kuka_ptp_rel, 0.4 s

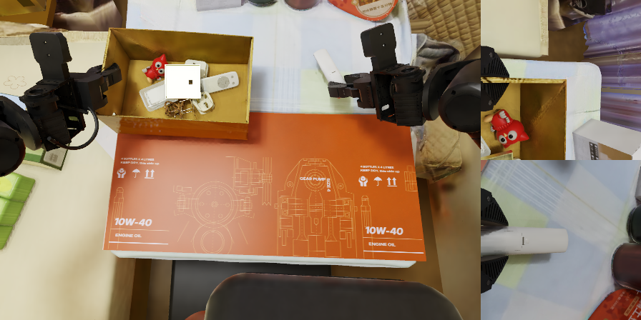R joints -40 -51 43 -105 -87 59 -31, 528 -189 71, 50 23 -84, 42 -91 0, 36. L joints 133 93 116 -119 100 20 33, 513 351 132, 70 -2 -71, -3 -100 1, 4. Camera 155 46 776, 24 1 -97, 3 -100 0

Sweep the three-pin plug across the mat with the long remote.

R: PTP_REL {A1 -0.22, A2 1.12, A3 0.44, A4 2.39, A5 1.44, A6 -0.76, A7 0.48}
R: GRIP(0.0)
L: PTP_REL {A1 -7.67, A2 8.99, A3 -2.76, A4 9.20, A5 -0.37, A6 5.49, A7 0.48}
L: GRIP(0.0)
